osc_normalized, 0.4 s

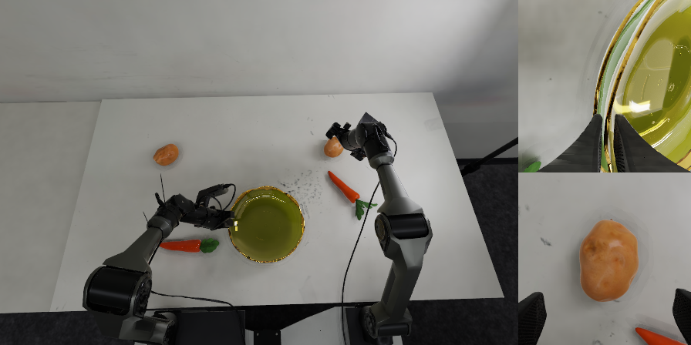R 538 -271 117, 38 2 -92, -56 -79 -25, 92. L 290 119 59, 1 -55 -84, 5 -84 55, 7. Camera 76 28 941, 40 -1 -91, -3 -100 0

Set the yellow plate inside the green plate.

[0.038, 0.006, -0.087, 0.001, 0.000, -0.028, -0.86, 0.002, -0.013, 0.033, -0.017, -0.003, -0.009, 0.65]
